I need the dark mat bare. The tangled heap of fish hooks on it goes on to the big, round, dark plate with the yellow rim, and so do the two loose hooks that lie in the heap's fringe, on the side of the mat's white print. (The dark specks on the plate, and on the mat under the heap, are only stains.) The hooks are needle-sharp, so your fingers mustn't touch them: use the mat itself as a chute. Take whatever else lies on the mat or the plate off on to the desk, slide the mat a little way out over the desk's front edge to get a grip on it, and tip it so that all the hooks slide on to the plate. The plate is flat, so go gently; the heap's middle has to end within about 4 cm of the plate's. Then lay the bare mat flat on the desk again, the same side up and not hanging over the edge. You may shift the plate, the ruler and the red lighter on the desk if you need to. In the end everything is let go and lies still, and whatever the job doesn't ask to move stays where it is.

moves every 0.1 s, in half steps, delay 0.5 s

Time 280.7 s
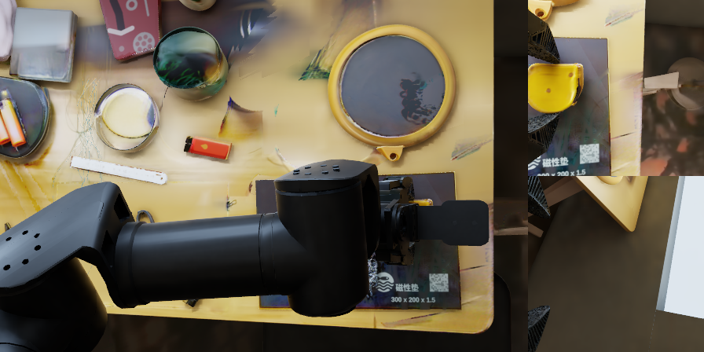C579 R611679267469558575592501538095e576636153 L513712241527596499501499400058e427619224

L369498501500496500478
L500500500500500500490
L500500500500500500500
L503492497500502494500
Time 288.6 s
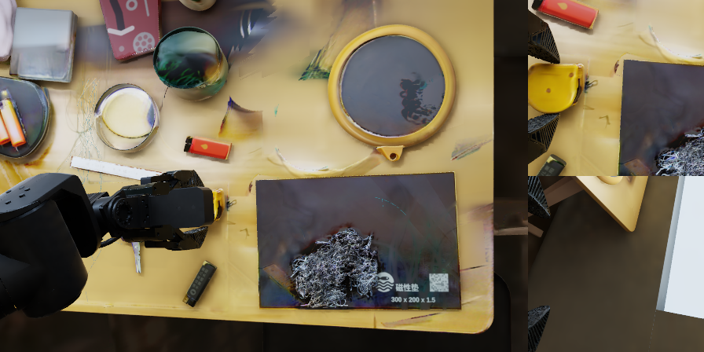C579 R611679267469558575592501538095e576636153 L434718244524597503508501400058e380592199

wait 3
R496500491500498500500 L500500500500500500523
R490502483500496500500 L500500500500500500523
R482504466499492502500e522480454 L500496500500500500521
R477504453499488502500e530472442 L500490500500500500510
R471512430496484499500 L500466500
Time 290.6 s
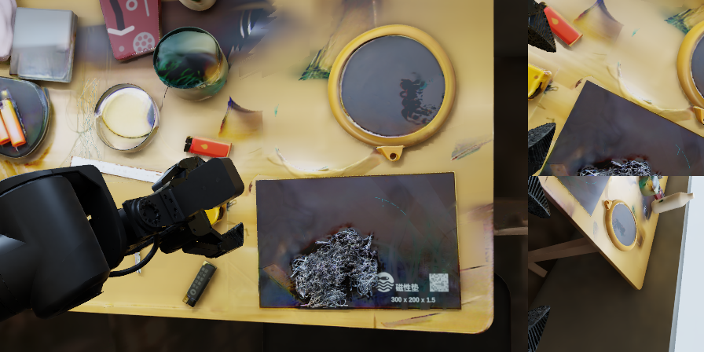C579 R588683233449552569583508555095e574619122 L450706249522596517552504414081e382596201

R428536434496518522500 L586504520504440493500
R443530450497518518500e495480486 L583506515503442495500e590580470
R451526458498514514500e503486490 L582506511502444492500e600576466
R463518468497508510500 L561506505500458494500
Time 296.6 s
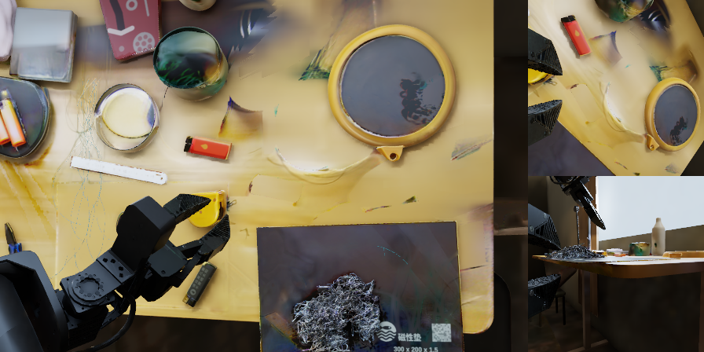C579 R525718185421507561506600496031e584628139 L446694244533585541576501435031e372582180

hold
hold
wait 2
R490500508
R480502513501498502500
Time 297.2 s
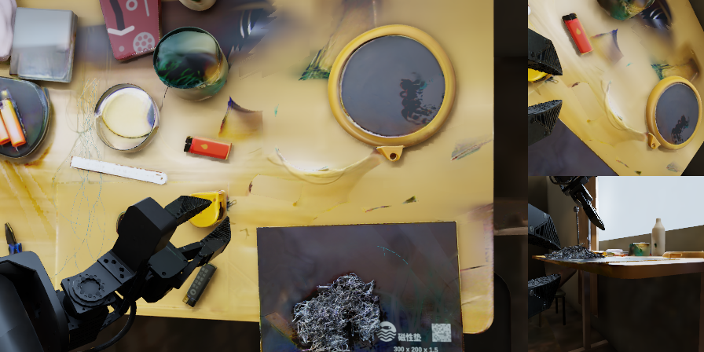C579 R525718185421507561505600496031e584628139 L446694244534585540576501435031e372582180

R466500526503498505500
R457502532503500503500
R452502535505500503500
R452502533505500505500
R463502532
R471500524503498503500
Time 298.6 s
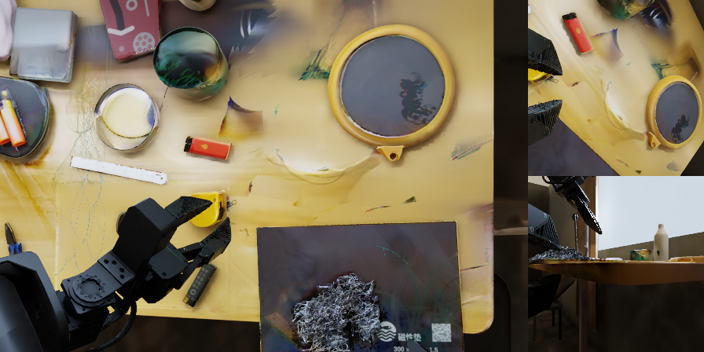C579 R511718196421500561500600500031e575634146 L446694244534585540576500435031e372582180

hold
hold
hold
hold
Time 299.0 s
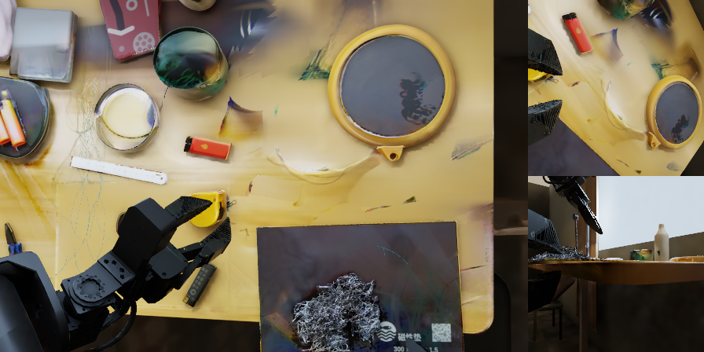C579 R511718196420500561500600500013e575634146 L446694244534585540576500435031e372582180

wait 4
R500496500
R500490500
R499476502498500499498
R499462504496500501498
R504448509491502502498
R504440516489502501498
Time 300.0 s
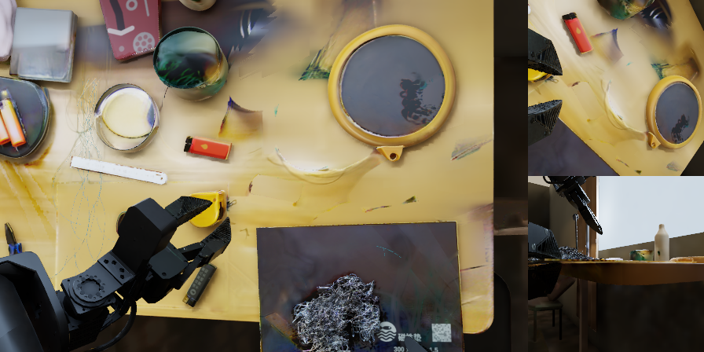C579 R511718196420500561500600500002e576633145 L446694244534585540576500435031e372582180

R512444534491500502498
R516452550491500502498
R526466577496502501498
R530474592499504502498
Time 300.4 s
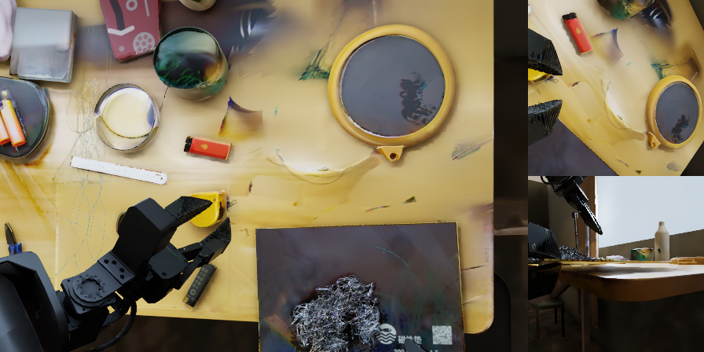C579 R511714196420504560501600496002e581630141 L446694244534585540576500435031e372582180

R531482603
R533482612504504501498
R532482614502504501498
R533484612
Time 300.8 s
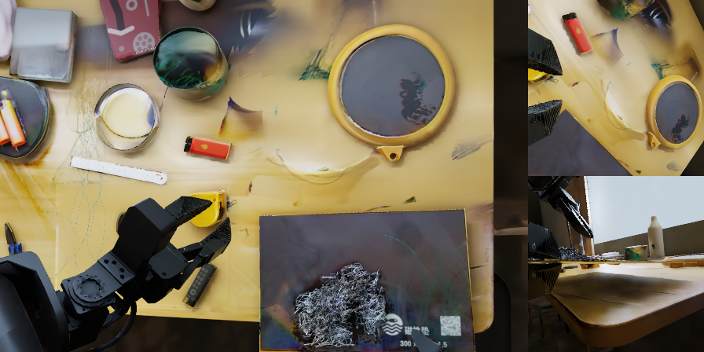C579 R514707202421510560501599486002e590623136 L446694244534585540576500435031e372582180

R531484605501504502498e497518543
R526482598499504502498e494518540
R518480581499504502498
R513480568499504502498
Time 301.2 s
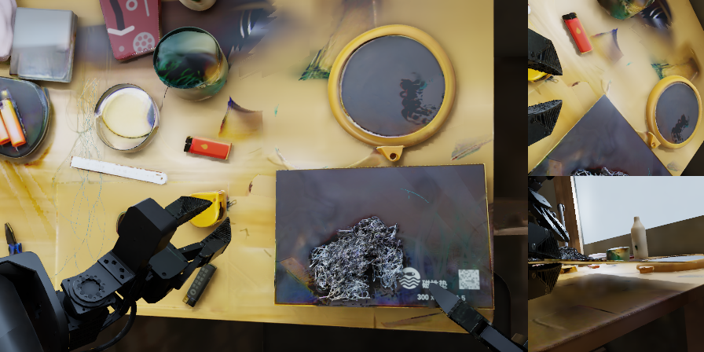C579 R520705220422511562501599484002e594625143 L446694244534585540576500435031e372582180

R505484545498502501498
R503484530
R499482518
R498484516
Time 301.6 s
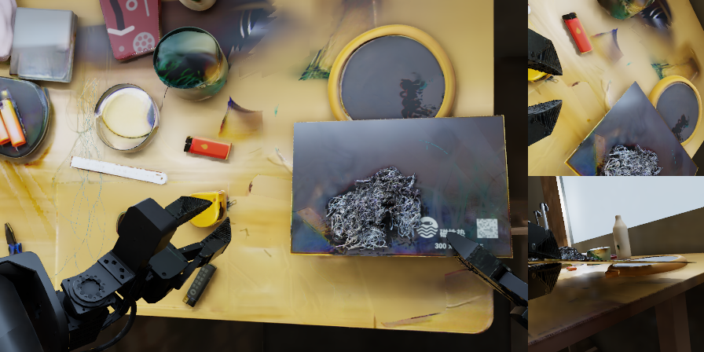C579 R526705237423513562501598481002e594628151 L446694244534585540576500435031e372582180

R498484514
R499486512
R497486512
R499486512
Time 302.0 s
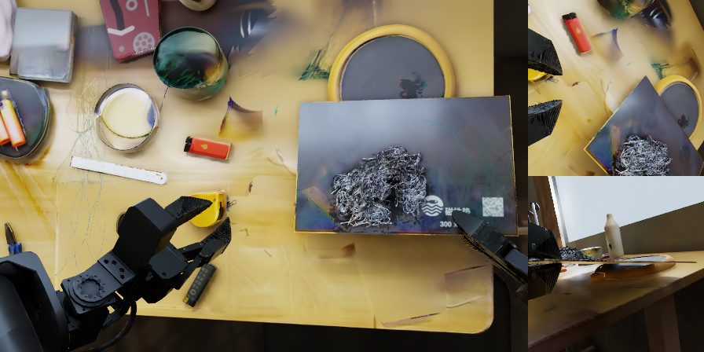C579 R527704243424515563502598478002e595628154 L446694244534585540576500435031e372582180

R499488510
R498492506
R498496501
hold
hold
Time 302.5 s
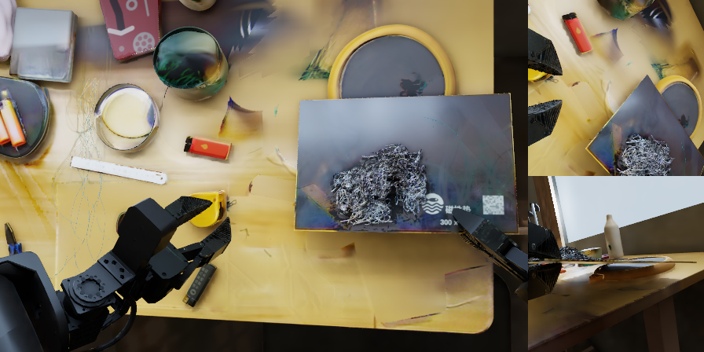C579 R527704244424515563501598478002e595628154 L446694244534585540576500435031e372582180

hold
hold
R499498502496500501498
R499496502494500500498
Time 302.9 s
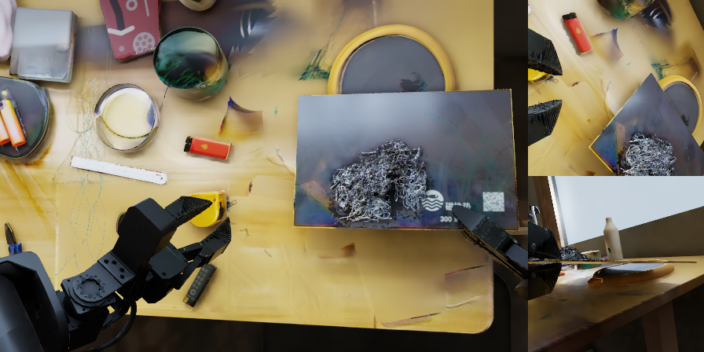C579 R527702245424514563501598479002e595628154 L446694244534585540576500435031e372582180

R501494502492500500498
R502496501488500499498
R502494501488500499498
R502492501490500499498
R502490501492500500498
R500492500494498500498
R500492500494498500498
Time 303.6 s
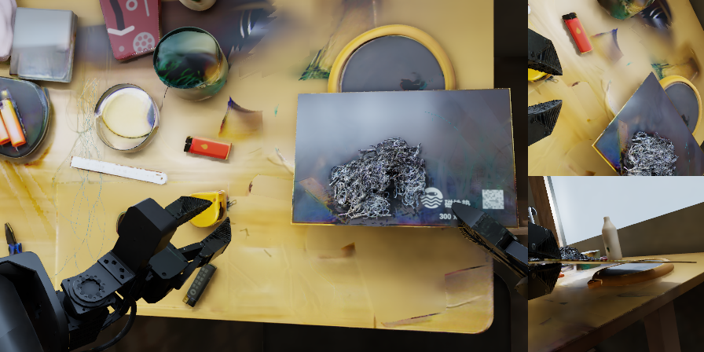C579 R527701246424516563500597475002e596628154 L446694244534585540576500435031e372582180

R502492501492500500498
R501490502494500500498
R501494498494498500498
R501496498
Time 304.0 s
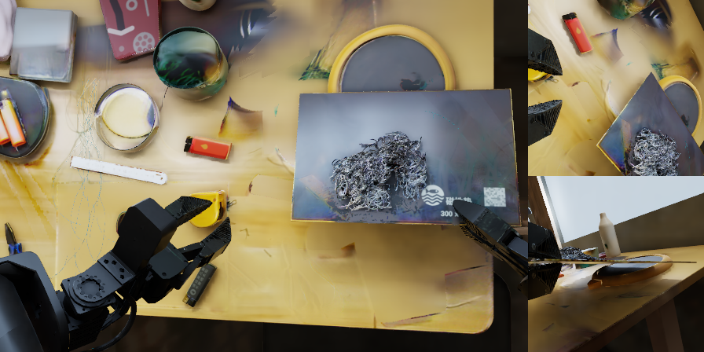C579 R527699246424520562500595469002e597627152 L446694244534585540576500435031e372582180

R501496498496500499498
R501502496
R501504496
R503506497
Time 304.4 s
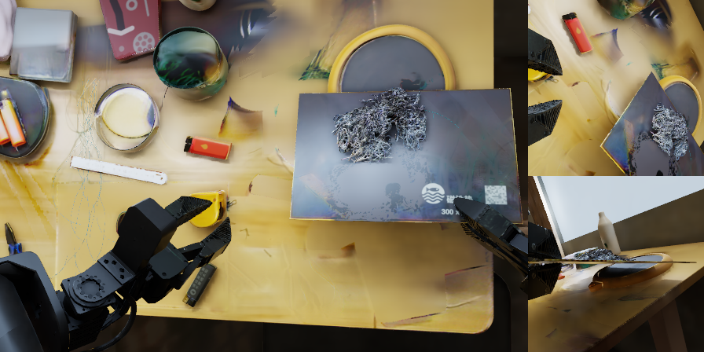C579 R527698247424522561499594465002e598626152 L446694244534585540576500435031e372582180

R503506497
R501506496
R501504496
hold
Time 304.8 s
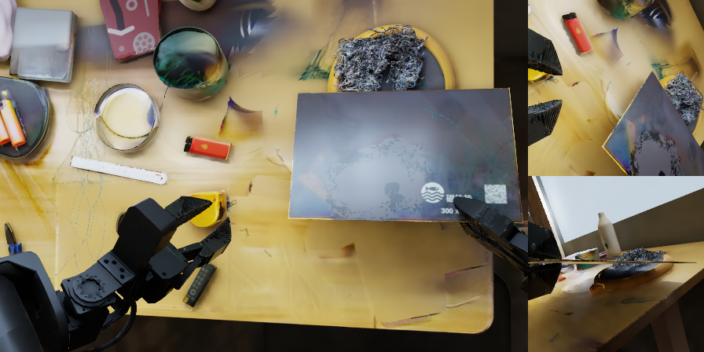C579 R527696247424523561499593464002e598626152 L446694244534585540576500435031e372582180

hold
hold
hold
R501490498
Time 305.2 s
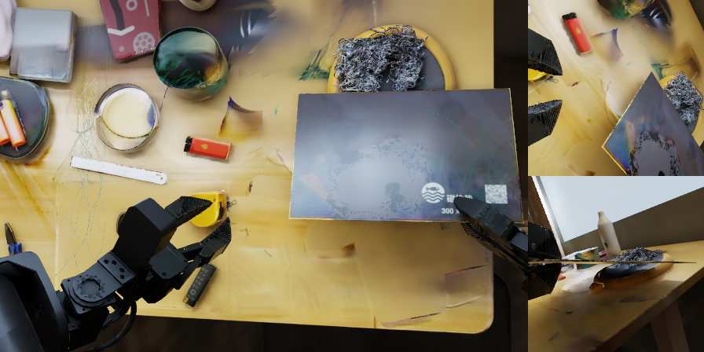C579 R527697247424523560499593464002e598625152 L446694244534585540576500435031e372582180

R501480498498500499498
R501454502494498500498
R504436507490496499498
R507426529486492498498
R507430543484488500498
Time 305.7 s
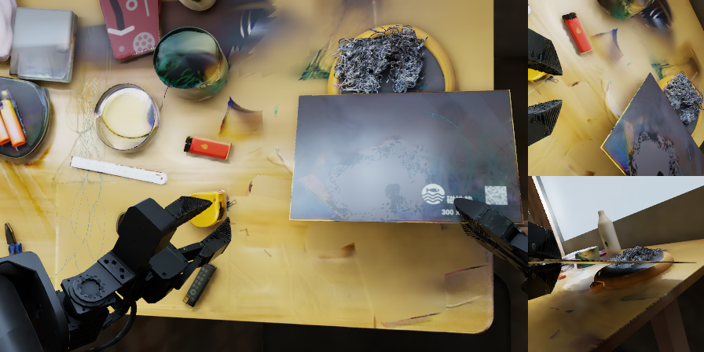C579 R527697247424524560500593463002e599625151 L446694244534585540576500435031e372582180

R506440574484486498498
R502454596483486495498
R497462609482486497498
R494464612484484498498
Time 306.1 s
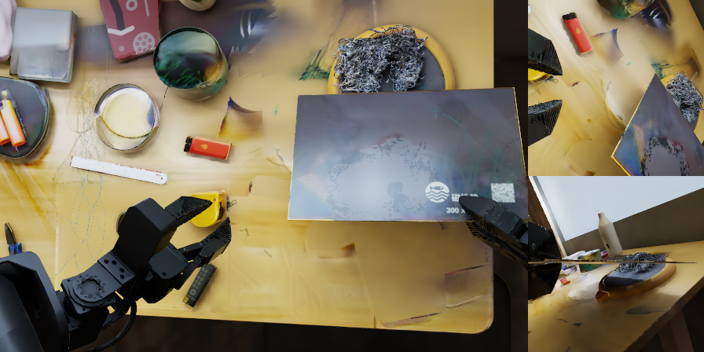C579 R528688248423529557501590456002e602622150 L446694244534585540576500435031e372582180

R495464616485484496498
R494462618484486498498
R489476607486490498498e454504622
R489494592488492497498e442502611
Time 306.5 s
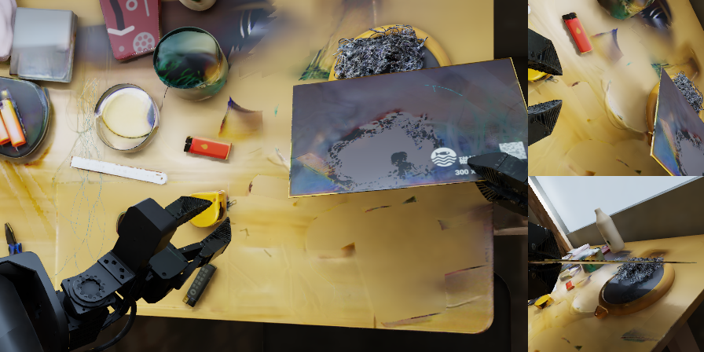C579 R529679261419538544506581442002e607621163 L446694244534585540576500435031e372582180

R485514564492496500498
R487526544496500501498
R494528517
R495520503
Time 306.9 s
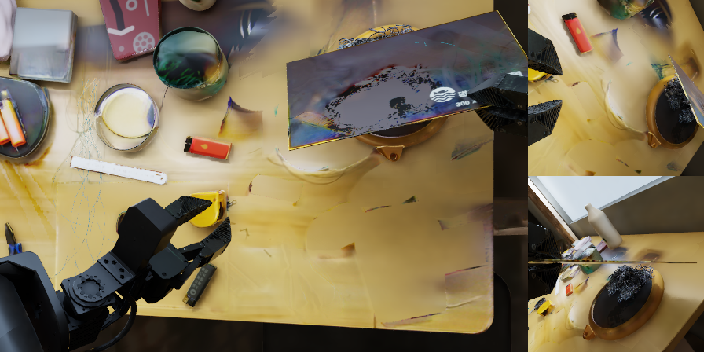C579 R528675281416545529515571431002e604623188 L446694244534585540576500435031e372582180

R498508491
R500504484
R503502480e501510480
R507500481e500510477
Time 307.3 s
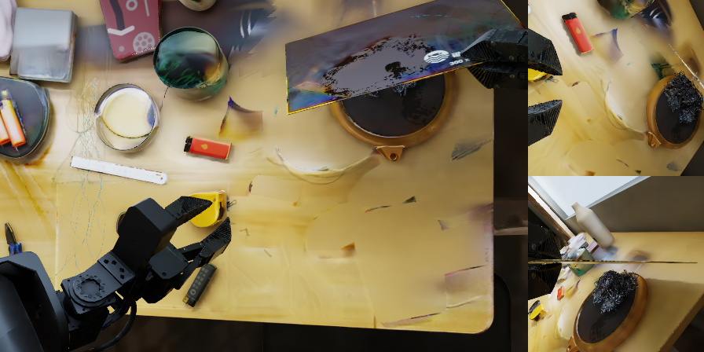C579 R527679291416548524517567428002e595623202 L446694244534585540576500435031e372582180

R504498478
R502500478
R504502476
R506504477
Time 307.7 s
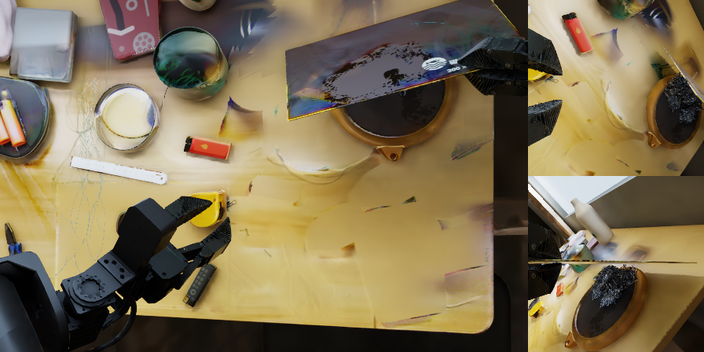C579 R527682289416548524517567428002e595624202 L446694244534585540576500435031e372582180

R506504477
R506504479
R505502483
R504502486
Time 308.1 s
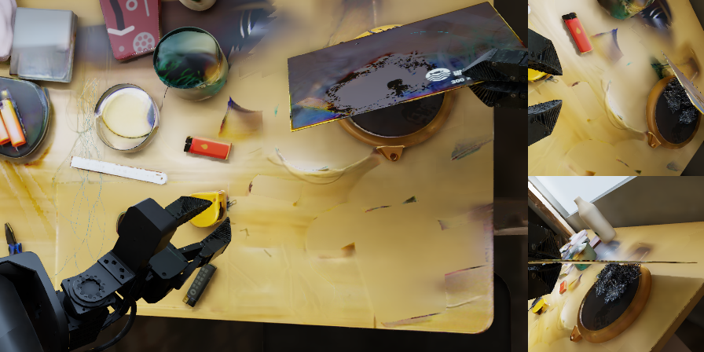C579 R528681286415547524517567428002e596625197 L446694244534585540576500435031e372582180

R502502494e493506494
Re490506497
hold
hold
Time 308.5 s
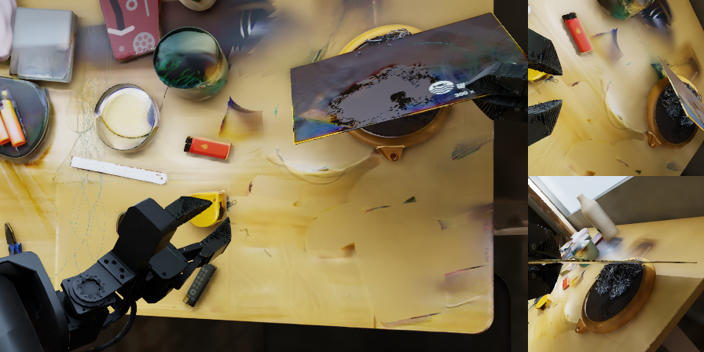C579 R529681282415547524517567428002e598625193 L446694244534585540576500435031e372582180

hold
hold
R499494502
R499484504
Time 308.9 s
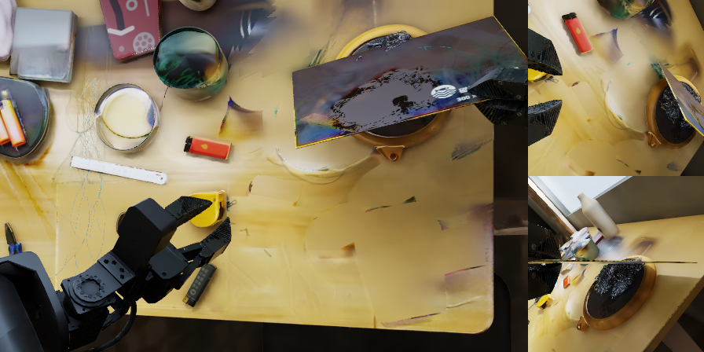C579 R529681281415548524517567428002e598626192 L446694244534585540576500435031e372582180

R499464498504500501498
R501446490508502502498
R506458454514506504498
R508478420519508505498
R514514384518510503498e513500363
R515530370518510503498e498494355
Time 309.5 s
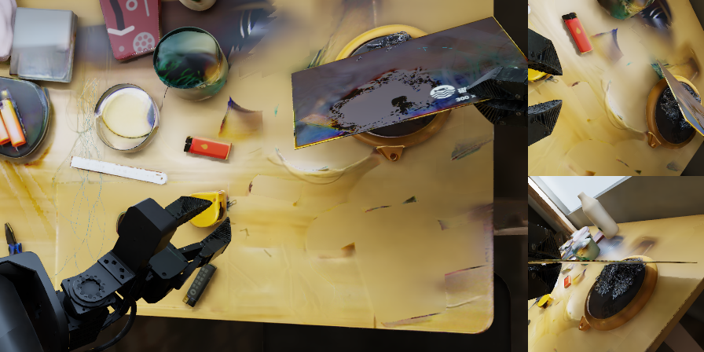C579 R529680281416548524517567428002e598626190 L446694244534585540576500435031e372582180

R512536367515512504498
R511536369515512504498
R492538378515512504498
R473540388515512504498
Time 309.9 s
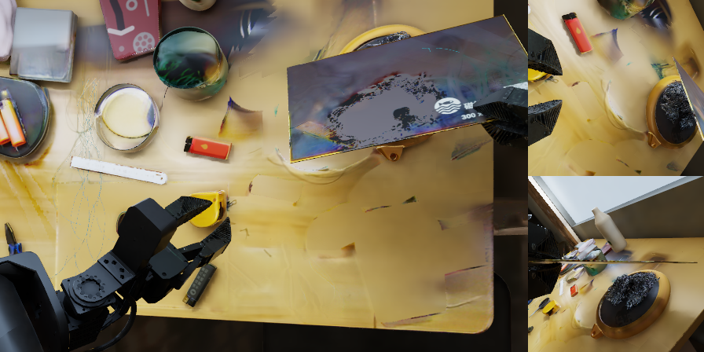C579 R530672271416542534513576436002e603625175 L446694244534585540576500435031e372582180

R447538402515512506498
R434540413514514504498
R426540419514514504498
R420538417513512505498
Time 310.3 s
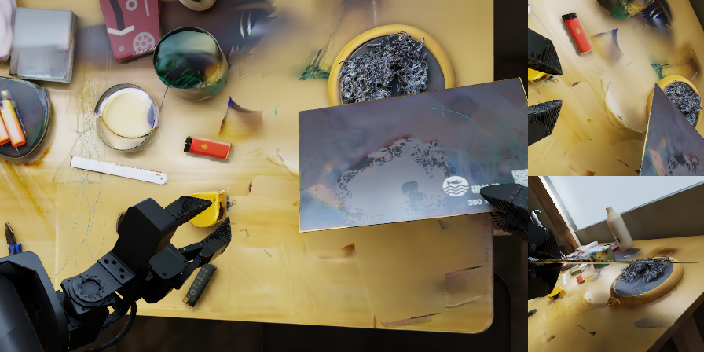C579 R532679247418536545508585447002e599623148 L446694244534585540576500435031e372582180

R427540423513510505498e459484460
R435544432512510503498e473490476
R455550449508506500498
R471550468506502502498
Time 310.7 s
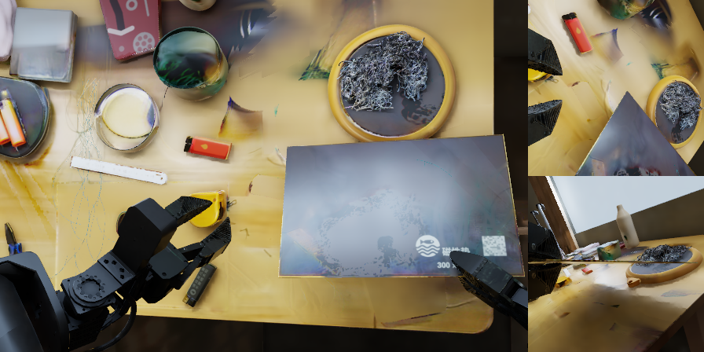C579 R522688228422529556504591458002e586621131 L446694244534585540576500435031e372582180

R489540493506502502498
R495530503e513520530
R497516505e521512524
R498508499
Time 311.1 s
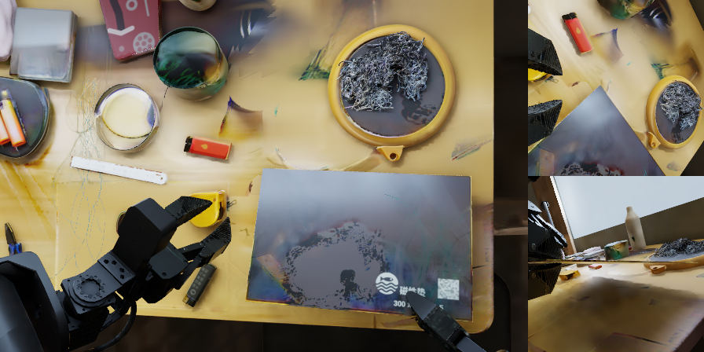C579 R510697214426522564500595467002e578619124 L446694244534585540576500435031e372582180

R498504499
hold
hold
hold
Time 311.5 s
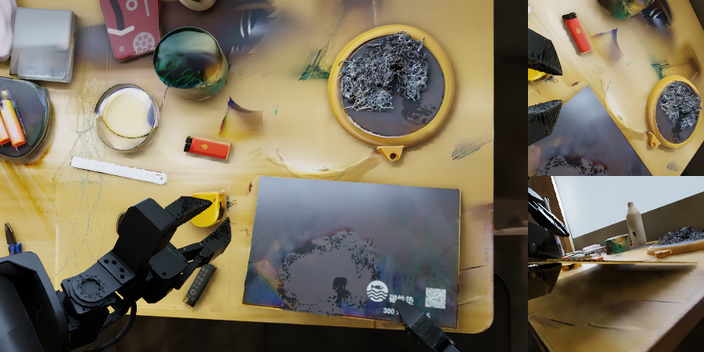C579 R508705212427519566498595470002e576622126 L446694244534585540576500435031e372582180

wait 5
R501506498498498493531
R501508496497496487531
R503506497494496476525
R507510498490494466510
R507506498491494465500e521472476
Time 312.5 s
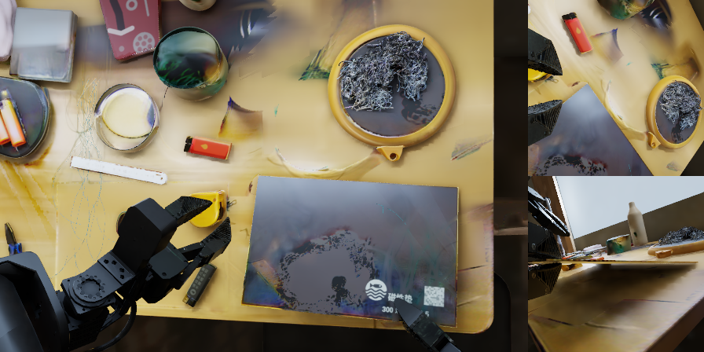C579 R507705212427519565498596470002e578623127 L446694244534585540576500435031e372582180

R507508498491494465500e521476483
R498506491488492466500
R500504494488492466500
R505498495494496476500
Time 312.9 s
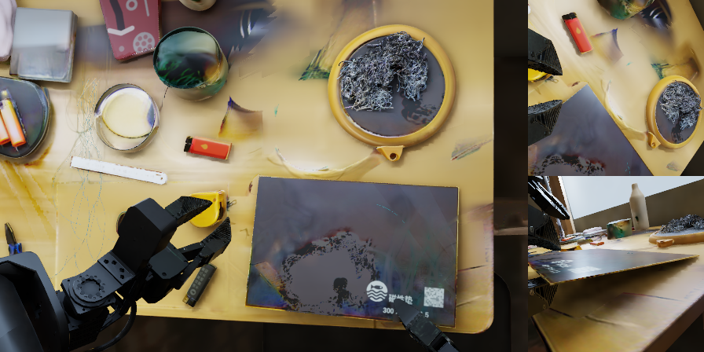C579 R507709211428533561513593465031e578621125 L446694244534585540576500435031e372582180

R511498490498498485500
R518500480498498493500e524484496
R522496479e532482498
R527494476
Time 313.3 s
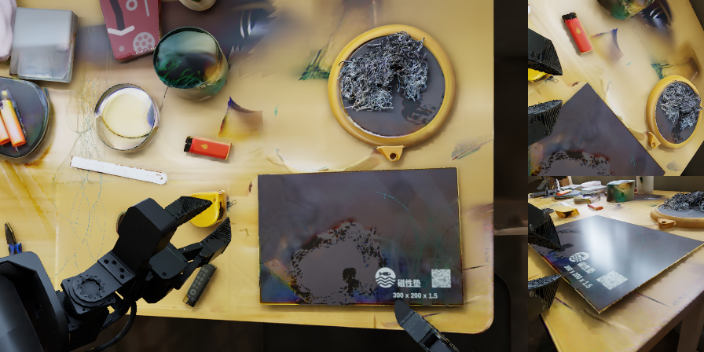C579 R509713209438557553540582458032e581616121 L446694244534585540576500435031e372582180

R527488476
R536468474
R542448467
R534452472
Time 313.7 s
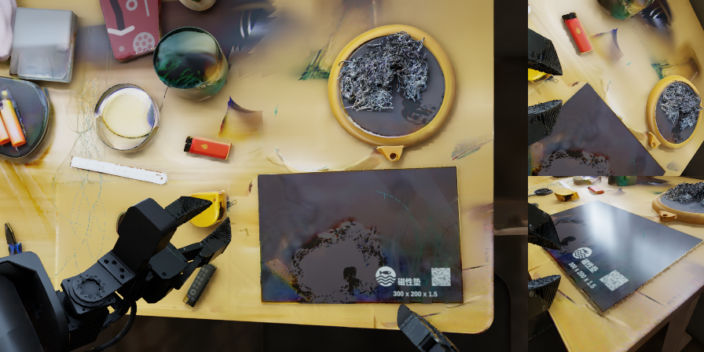C579 R512713206443565550548576457032e583613119 L446694244534585540576500435031e372582180

R524464477
R513480491
R507492498
R503496503
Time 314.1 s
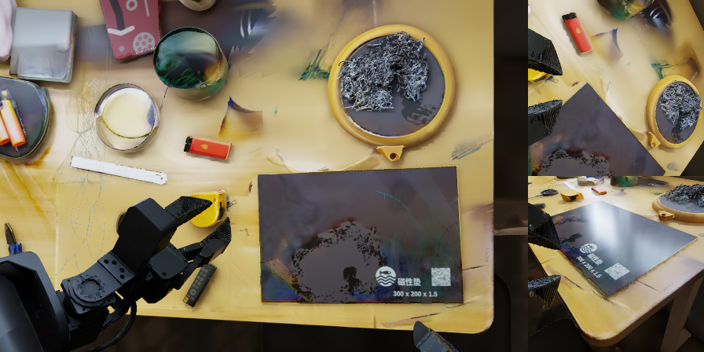C579 R518707201442564550548577457032e588607117 L446694244534585540576500435031e372582180

R503496505
R503494505
R501496502
hold
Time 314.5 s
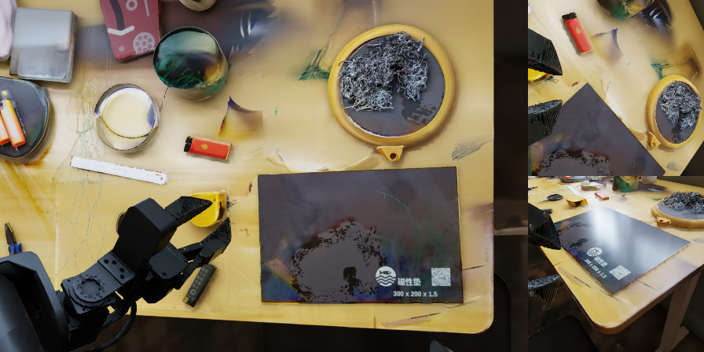C579 R521703198442565550548576457032e592600114 L446694244534585540576500435031e372582180

hold
hold
hold
hold
hold
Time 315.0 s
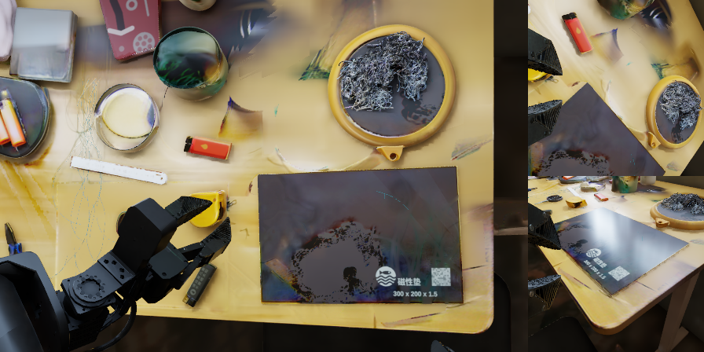C579 R521703198442564550548577457032e592600114 L446694244534585540576500435031e372582180

hold
hold
hold
hold
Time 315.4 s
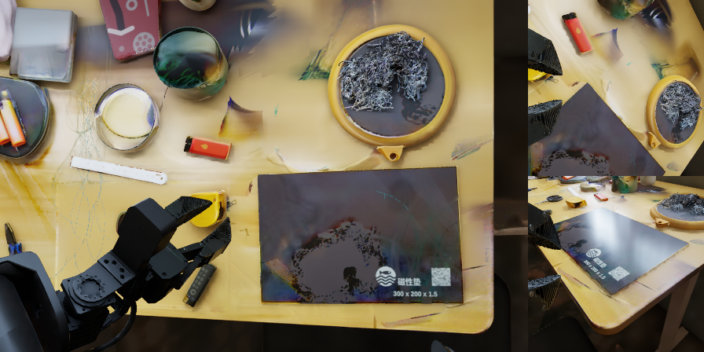C579 R521703198442564550548577457032e592600114 L446694244534585540576500435031e372582180

hold
hold
hold
hold
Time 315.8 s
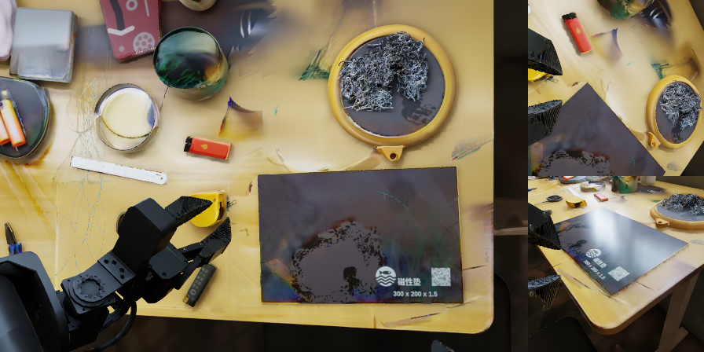C579 R521703198442564550548577457032e592600114 L446694244534585540576500435031e372582180

done
